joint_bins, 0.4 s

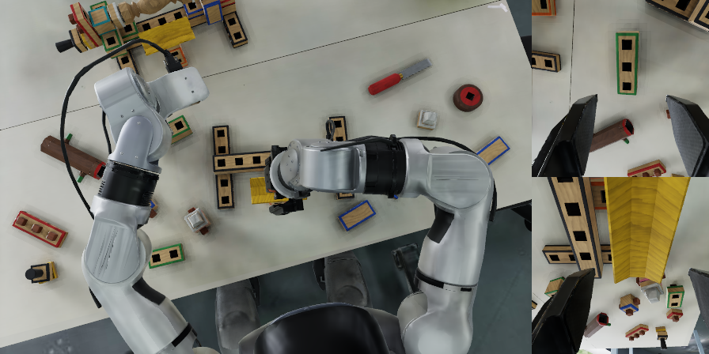R joints -114 -42 81 -6 -89 -72 -20, 246 -2 132, 2 26 -96, -99 13 1, 64. L joints -105 43 -80 40 -8 42 -87, 384 147 166, 15 -2 -99, -96 -25 -14, 50. Camera 146 32 834, 16 -4 -99, -22 -98 0

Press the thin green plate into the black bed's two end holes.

122 127 137 128 132 135 127 197 86 131 81 134 76 120 118 158
